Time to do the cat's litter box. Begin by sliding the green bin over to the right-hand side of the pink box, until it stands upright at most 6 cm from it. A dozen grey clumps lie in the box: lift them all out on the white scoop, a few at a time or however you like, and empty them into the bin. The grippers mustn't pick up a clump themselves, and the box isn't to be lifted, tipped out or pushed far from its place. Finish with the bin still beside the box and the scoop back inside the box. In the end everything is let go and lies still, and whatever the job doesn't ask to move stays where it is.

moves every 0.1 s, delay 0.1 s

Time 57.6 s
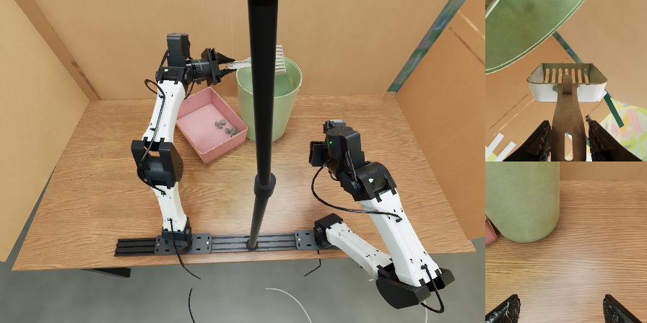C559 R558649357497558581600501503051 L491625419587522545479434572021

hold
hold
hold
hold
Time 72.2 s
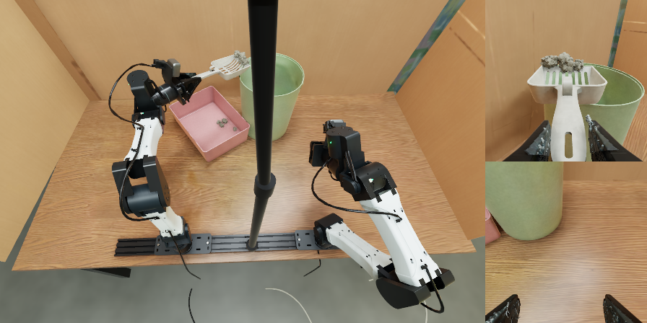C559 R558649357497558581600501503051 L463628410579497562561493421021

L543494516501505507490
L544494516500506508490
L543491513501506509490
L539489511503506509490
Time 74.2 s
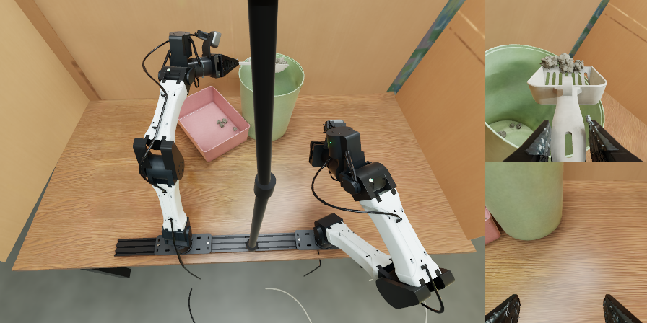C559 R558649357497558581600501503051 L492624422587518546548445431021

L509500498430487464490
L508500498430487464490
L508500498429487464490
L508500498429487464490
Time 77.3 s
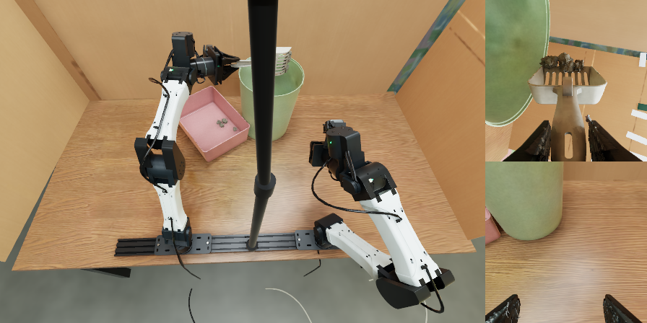C559 R558649357497558581600501503051 L494624422587518546515402511021

L500497499572514535490
L500496499572514535490
L500497499572514535490
L485495497555509528490
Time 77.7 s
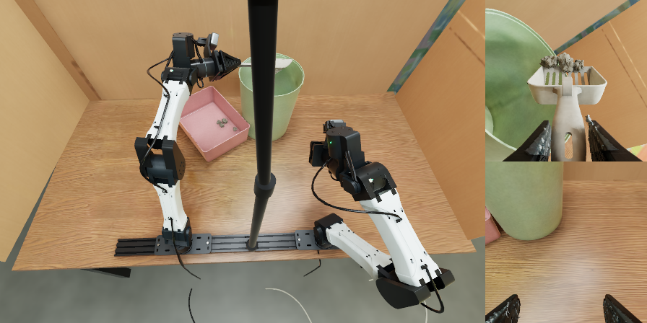C559 R558649357497558581600501503051 L494625422587518545542427447021

L470495495539503521490
L466493493524499513490
L456486491519496509490
L453477486518496508490
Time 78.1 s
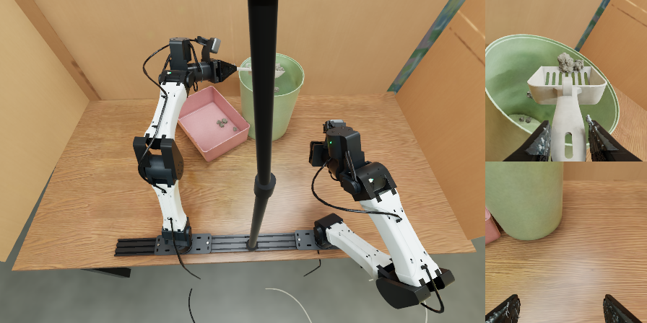C559 R558649357497558581600501503051 L487631423585522548552459425021

L451473483517496507490
L463474483515497505490
R490504503499498500500 L464478484514497505490
R481507506499497500500 L461482485513497506490
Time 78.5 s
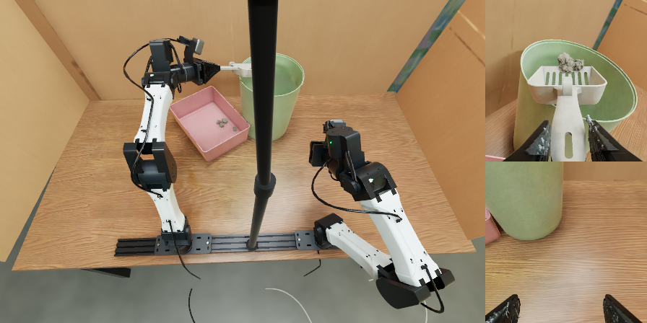C559 R557649357496558581600501504051 L475628421582521553557471423021

R475510508499497500500 L452484486513495507490
R483512508 L460485488511495506490
R481516509497501499500 L461488489511495506490
R475517511497501499500 L462487486512497506490
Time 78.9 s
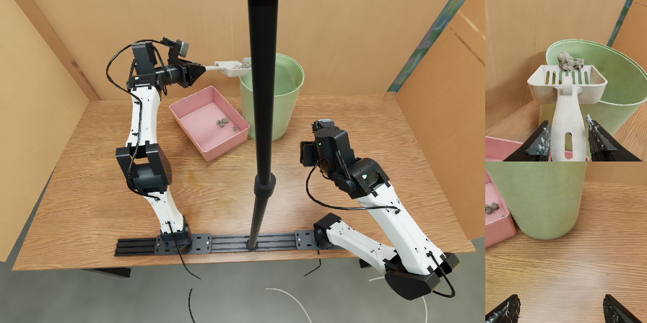C559 R549650358490558581599501511051 L463628420578521559562478425021

R468519513497499499500 L456485484513496507490
R478518510497501498500 L466482484512497506490
R479517509497501498500 L471488486511499506490
R475516510498500499500 L471496487511501505490
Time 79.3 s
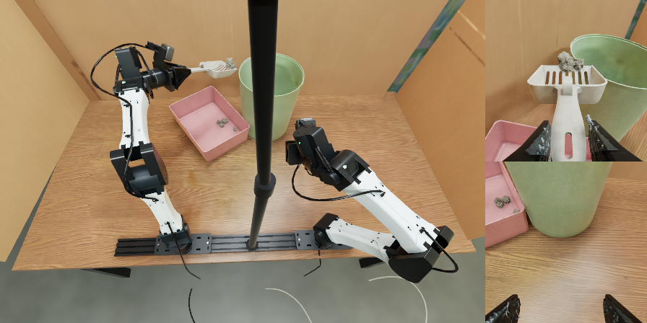C559 R539654362488561578599500515051 L451630420574521564567486427021

R467518512498499499500 L464504489511500505490
R478515508 L472500491509500504490
R478515508498500499500 L481507494507503503490
R474513510499499500500 L486516498506505503490
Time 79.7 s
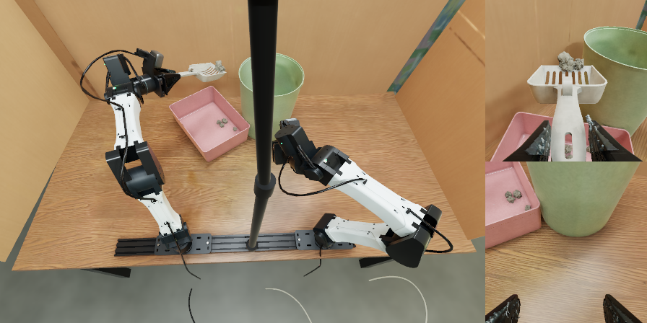C559 R529659365485562577598500519051 L441633419572520566569493428021

R466517511498497499500 L482530502505505502490
R476513508 L483527503503503501490
R475509508499498500500 L483530502502503500490
R470506510499498501500 L484529500504504500490
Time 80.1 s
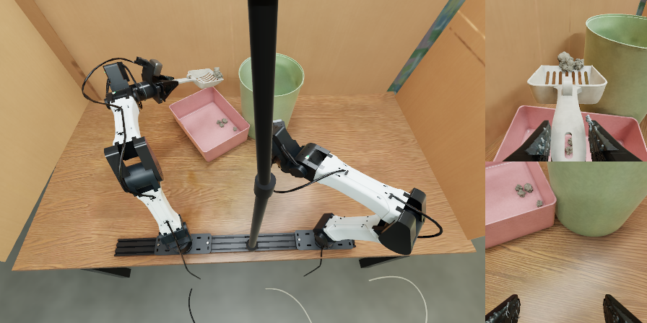C559 R520664367483565574597498523051 L438642420574520564566496425021

R462509512499497501500 L482534500504505500490
R471505510 L485528499502504499490
R471504510499497501500 L485528497503504499490
R466503511499497502500 L485528495505504499490
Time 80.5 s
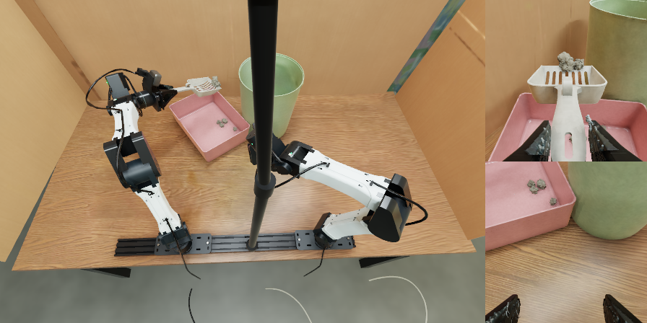C559 R511669370482566572596497527051 L434654421576519562564496423021

R458506512499495502500 L483534495505504498490
R468506508498496502500 L486528495503503498490
R468506508498496502500 L486529493503503498490
R464505510499495502500 L486528492505504498490
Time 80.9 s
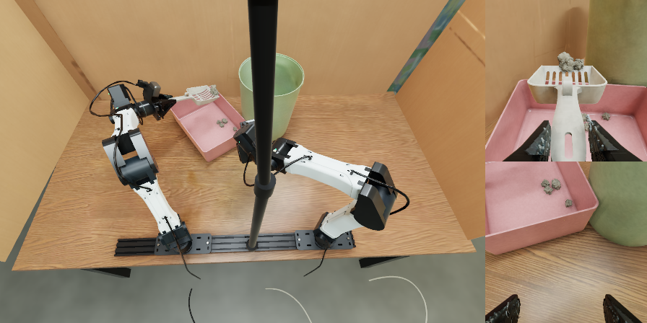C559 R501672373479568571595497531051 L431665420578518560562497421021

R457509511498494502500 L483534491506504497490
R467509507498495500500 L486527492505503497490
R466508507498495500500 L488526493504503497490
R461507509499494501500 L488525494504503498490
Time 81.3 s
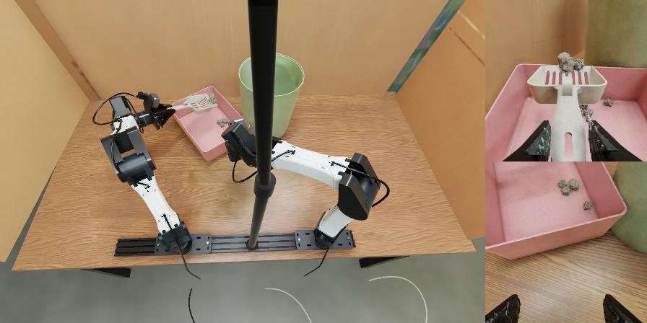C559 R491676375476569568594498534051 L427676419579515559560497420021

R456511511498493500500 L486530494505503498490
R455517511498492498495 L486530496504502499490
R455518510498491497495 L487523499504501500490
R456518510498490497500 L489516501505501500490
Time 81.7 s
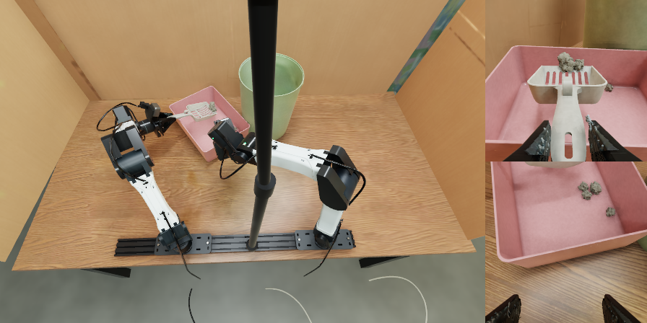C559 R479680379473571565592498540049 L425688418581514557558496419021

R457519509498490496500 L490505501505501500490
R461519508499490495500 L490497501505500500490
R467519506499490494500 L490490501506500500490
R473518504499491494500 L491488501505500500490
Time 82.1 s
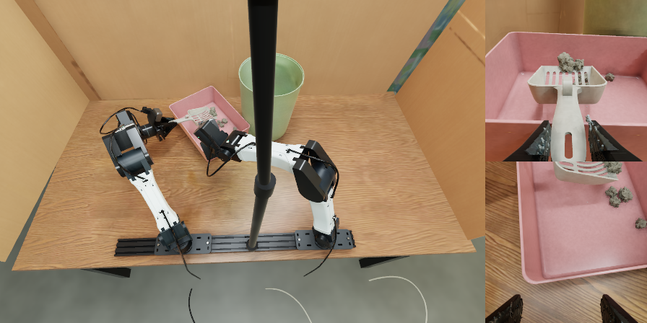C559 R467686382471573562588495547047 L425694418581515557558497418021

R480513503499493495500 L491488500504500499490
R482511502499494496495 L491488500504500499490
R484511501499495496495 L492490500504500499490
R485511501499495496500 L496493500
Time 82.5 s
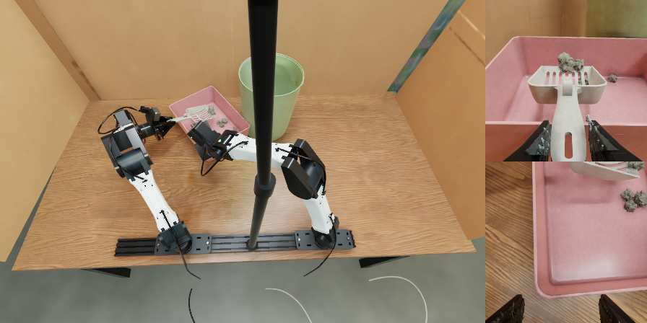C559 R462689383471574560585491552044 L423692418581514557558499419021

R487512500499495496500 L499496500
R487511501499495497500 L500497501
R487511501499496497500
R487511500499496497500
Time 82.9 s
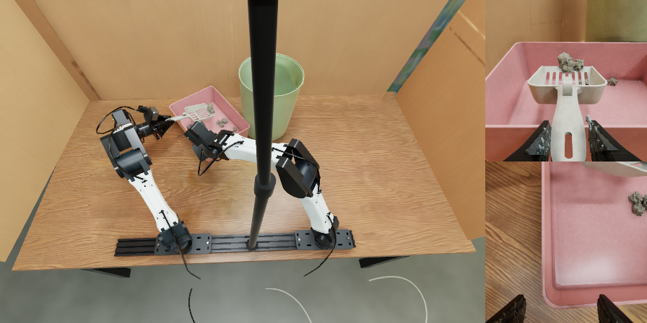C559 R459691384471575559583488555043 L423691418581512557558500418021

R489510499499496497500
R492508499499497498500
R493506499
R494506500
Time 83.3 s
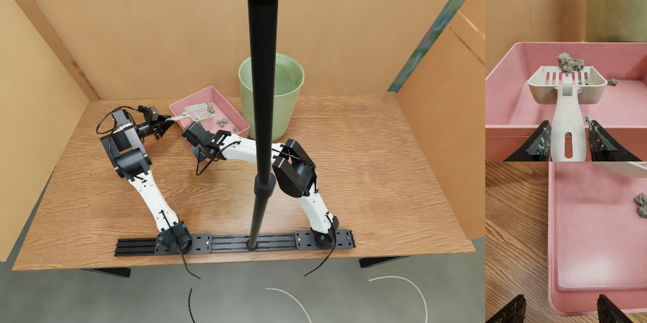C559 R458693384472576558582487556043 L423691418581512557558500418021

R494506499
R494507499
R496506499
R497503499
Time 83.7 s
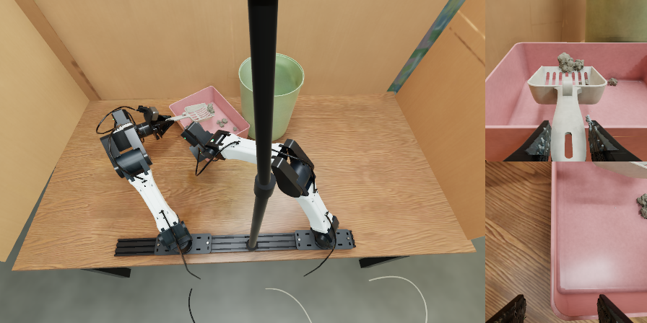C559 R457694384472576558581487557043 L423691418581512557558500418021

hold
hold
hold
hold
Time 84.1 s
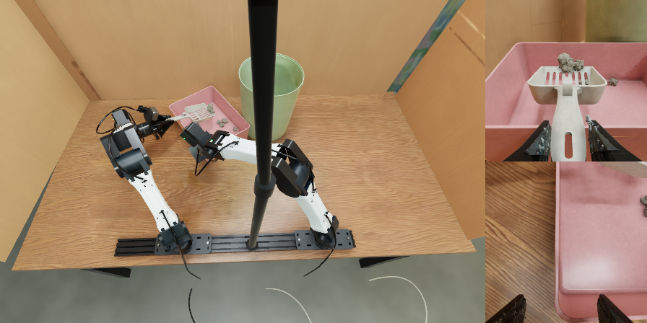C559 R456694384471577557581487558043 L423691418581512557558500418021

hold
R497508505
R494515511
R492521515
R491521518
R491518520
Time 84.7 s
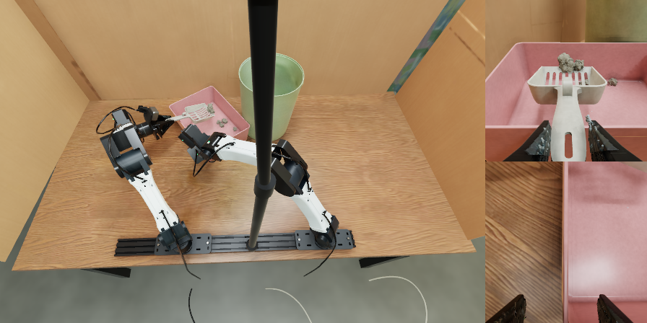C559 R453699385472577557580486559043 L423691418581512557558500418021

R492516522
R496513521
R498512518
R500509512
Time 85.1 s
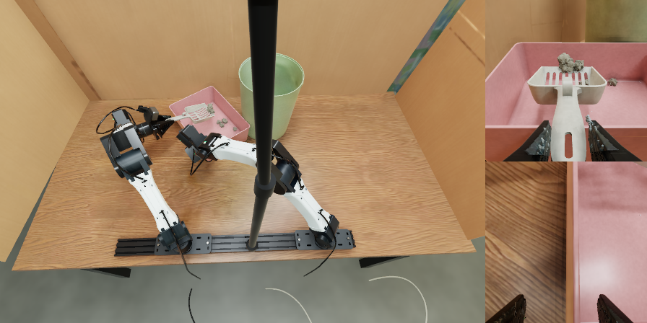C559 R450705390471577557580486559043 L423691418581512557558500418021

R502506508
R503505506
R503504506
R503504506
R503504506
R503504505500501500460
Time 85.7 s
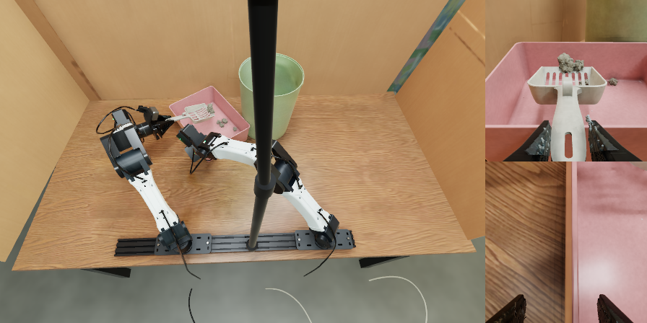C559 R449706392471577557580486559043 L423691418581512557558500418021

R503503503500501500460
R501504499499500499481
R503505498
R503505499
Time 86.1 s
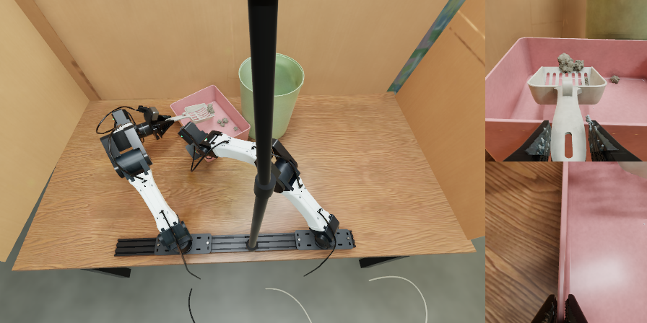C559 R449705394469576557580489558004 L423691418581512557558500418021

R504505499
R504505499
R504505499
R501505497
R497504495
R494504493
R490503491
R491503491
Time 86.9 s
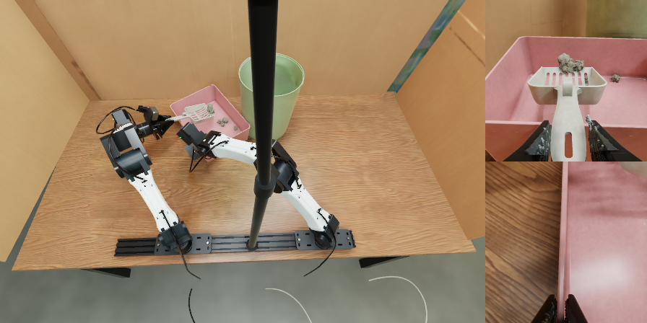C559 R449705393471576558580486558004 L423691418581512557558500418021

R489503489
R488503488
R486503487498499502497
R486503487498498503497
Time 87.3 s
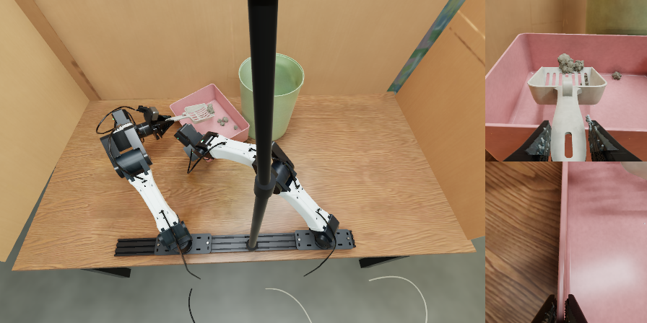C559 R448705393474576559581483557004 L423691418581512557558500418021

R484503486497498503498
R482502484497498504498
R481502484497498504498
R482502484497497505498
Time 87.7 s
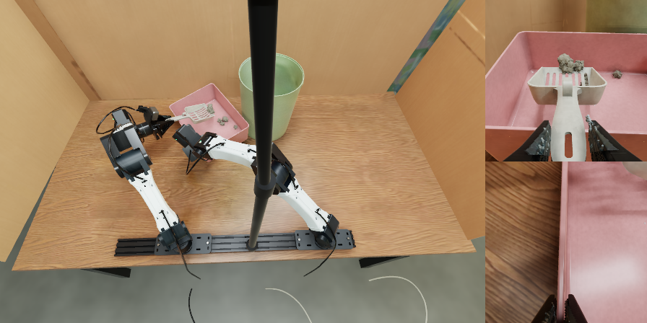C559 R448705392476576560580481556004 L423691418581512557558500418021

R483502485496497505498
R485502486496497505498
R484502486496497505498
R485502486496497505498
R486502488497498505498
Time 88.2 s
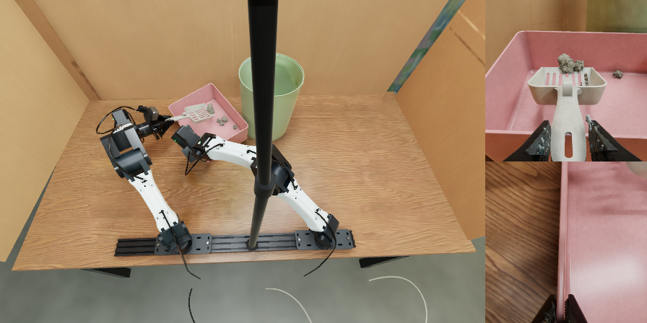C559 R447705392476576560580481556004 L423691418581512557558500418021

R489502490497498504498
R493502494497499503498
R497503498
R499503500
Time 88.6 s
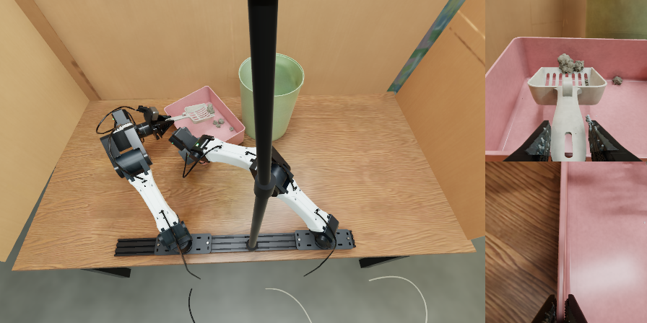C559 R444705389472576558580485558004 L423691418581512557558500418021

R501503500
R501503500
R501503500
R501503500
R501503500
R501503500
R501503500
R501503500
R501503500
R501503501 L502500503
R502502501499500501498 L504501506
R502502502498500502498 L506502507
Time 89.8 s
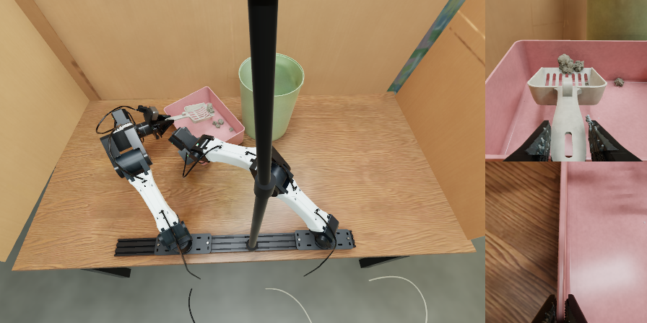C559 R443705389471576558580486558004 L422690419581512558558503419021

R503502502497500502498 L508505507496500497490
R504502502496500503498 L511507507495501496490
R505502503496500503498 L513510506494501495490
R505502503496500503498 L513513506493501495490
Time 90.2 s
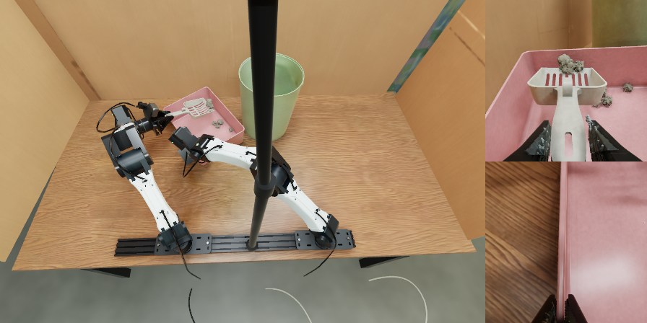C559 R443705389470577557580488559004 L422688423580510559558508419021

R506502503496500503498 L512516505491500495490
R506502502497500502498 L513517506492500495490
R507502502 L513517507493500496490
R508503501 L516518507491500496490
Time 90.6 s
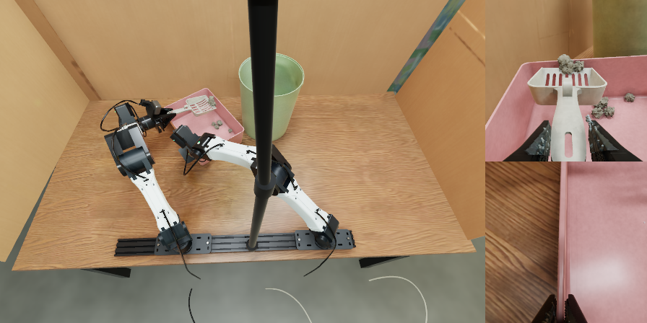C559 R443705389467577555580492559004 L425687425581509558558508419021

R508503501 L517519507491500497490
R508502501 L518518508492499498490
R508503501 L517516509493499500490
R508503501 L517520508489498504490
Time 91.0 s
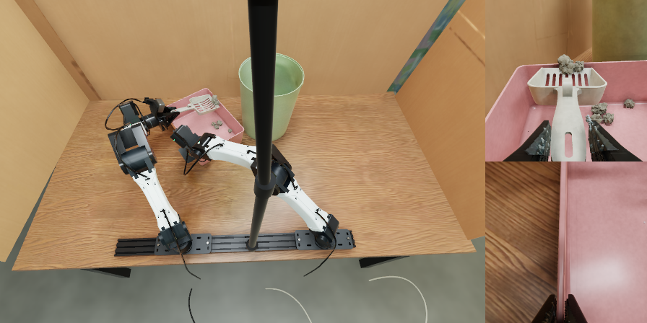C559 R443705389467577555580492559004 L428687428581509557557505418021

R508503501 L517523508487498509490
R508503501 L518519510492500514490
R508503501 L517517511497501518490
R507503500 L514518510500501515490
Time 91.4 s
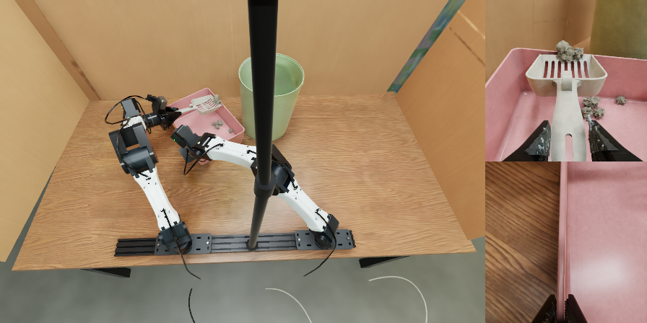C559 R443705390468577555581492558004 L430688428581518556558493419021

R507503500 L512521508500500512490
R506503500 L508523505500499507490
R506503500 L505521503499499503490
R507503500 L501518498500499498490
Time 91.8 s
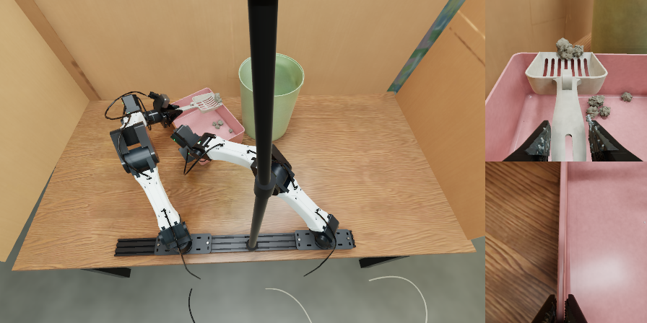C559 R443705390468577556581492558004 L431687430580520556557503418021

R506503499 L497516494499499494490
R506503500 L495513491497499491490
R506503500 L498511492495499492490
R506503500 L497506491495500491490
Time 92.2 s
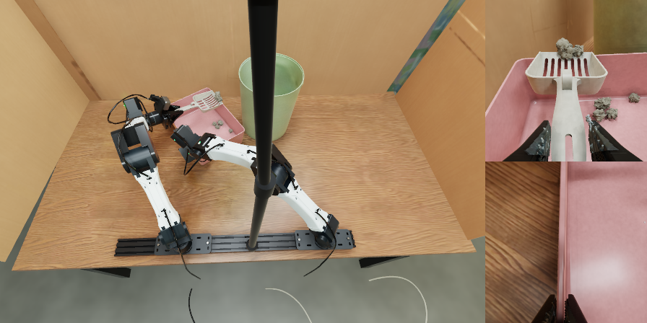C559 R443705390467576556581492558004 L431688430581516557557507418021

R506503500 L495501491496500492490
R506503500 L494499491496500492490
R506503500 L494497491497500492490
R506503500 L494496491498500492490
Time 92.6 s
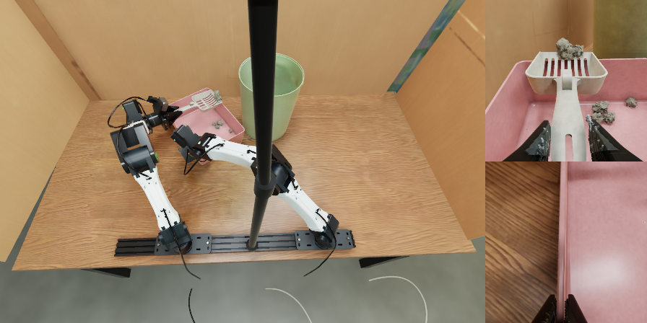C559 R443705390467576556581492558004 L430688429581511557557505418021

R506503500 L496497490496501492490
R506503500 L497500491494501493490
R506503500 L498501493495500496490
R506503500 L498501494496500497490
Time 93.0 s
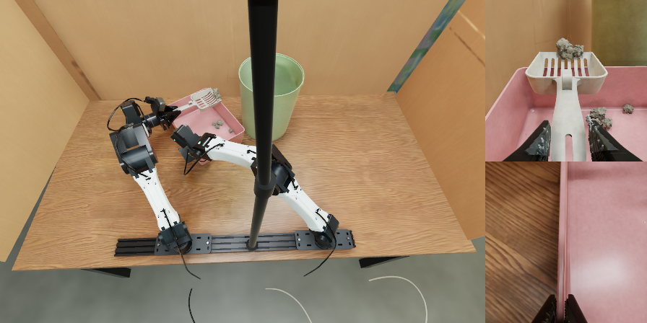C559 R443705390467576556581492558004 L429686428582507557557503418021

R506502500 L498501495497500498490
R506503500 L498501495
R506503500 L498500496
R506503500 L498499497
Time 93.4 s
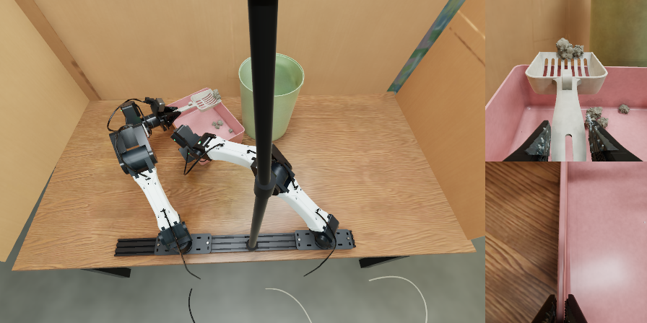C559 R443705390467576556581492558004 L429687427582507557557499418021

R506503500 L499497499
R506503500 L500496500
R506503500 L500496500
R506503500 L500496500
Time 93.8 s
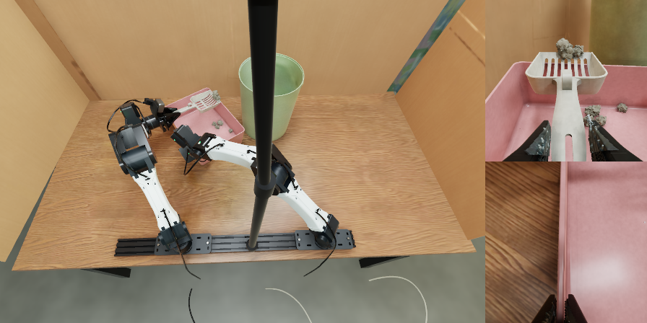C559 R443705390467576556581492558004 L429688427582507557557498418021

R506503500 L500496500
R506502500 L500496500
R506503500 L500496500
R506503500 L500496500
R506503500 L500498500
R506503500
R506503500
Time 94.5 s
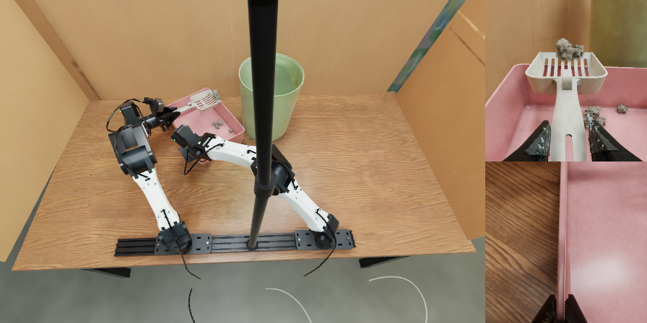C559 R443705390467576556581492558004 L429687427582507557557498418021

R506503500
R503501500499500500540
R500500500500500500540
R502500501501501499524
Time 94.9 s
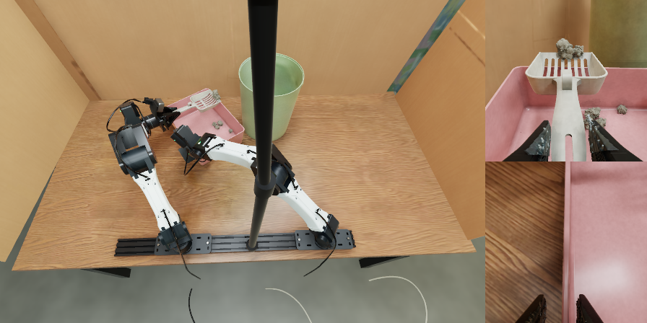C559 R442705389465577554580494559029 L429687427582507557557499418021

R505496505502502498500
R511485497503502498500
R516473489503502498500
R516474489503502498500
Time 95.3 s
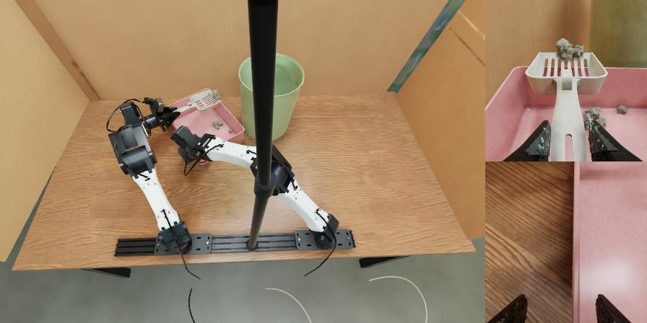C559 R442706388465577553580495560041 L429687427582507557557499418021

R519463485503503499500 L499495498497500504490
R522452484504504500500 L498491495495500508490
R522449487504504501500 L495482500505501514490
R525442492506507505500 L492472503513501521490
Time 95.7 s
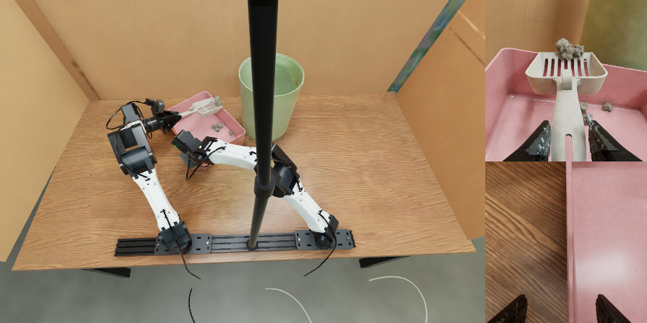C559 R446705380468580550579494561042 L430689423583513554555481419021

R532437496508510508500 L493475502509502522490
R539433499509512509500 L493478500506502522490
R541432501511513510500 L496482499507502523490
R543432504512514509500 L500488495504502522490
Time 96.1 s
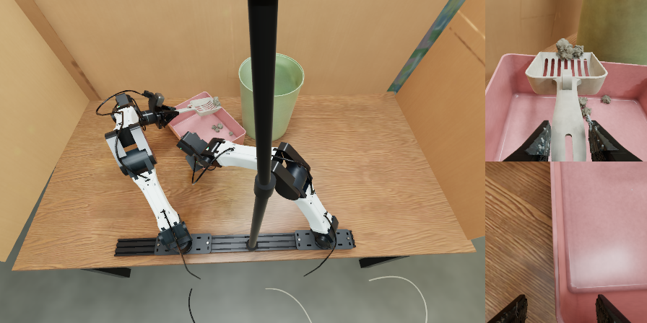C559 R454698374468581550582497557042 L429681421582526551556488418021

R547435504512514508500 L505490492499502520490
R549439505512514507500 L513489489498502519490
R551442505512514507500 L518489486498502519490
R552444507513514506500 L527492482495502518490
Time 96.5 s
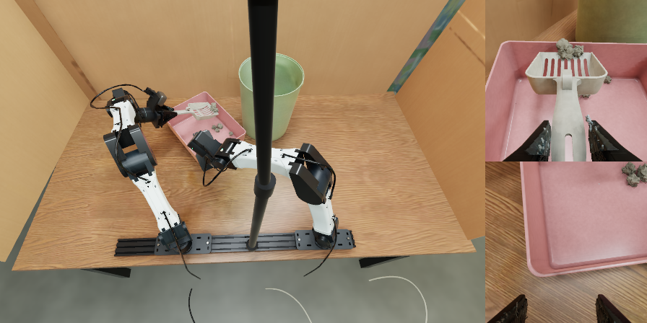C559 R465689371469578554587500550042 L429678417576542550557495418021

R554446507513513505500 L532500478492501516490
R555448507513513504500 L531506476490500515490
R557450508512513504500 L530508476488499514490
R560453508512514503500 L528510478488498514490
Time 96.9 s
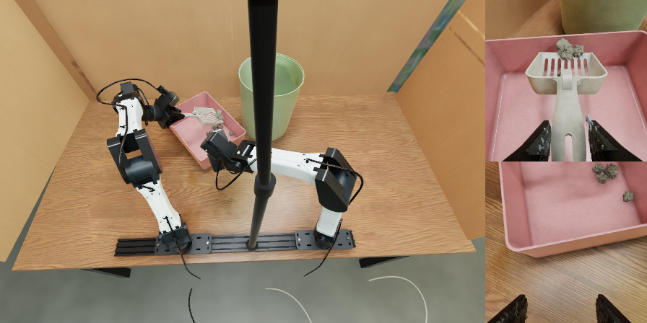C559 R477682367470575559590501545042 L439675409569556546555501416021

R562456507512513502500 L528512478488498514490
R561457506512513502500 L527515478487497514490
R561457506512513502500 L522521484488497512490
R561458505512513502500 L517527489490497511490
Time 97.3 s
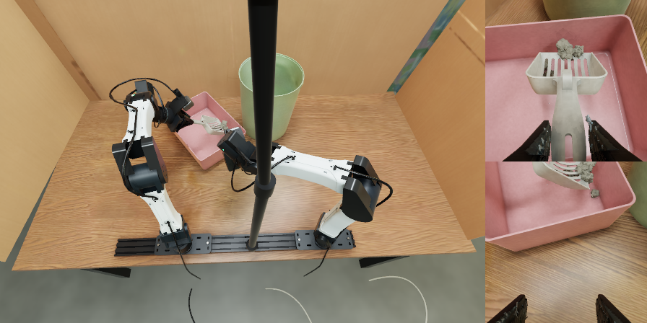C559 R491676366473573563592501538042 L449675402561569540554501416021

R561460504512513501500 L513532493491496509490
R562461503511513501500 L508528496493497507490
R562462502511513501500 L505521498494497504490
R562463502512513501500 L503515500497498503490
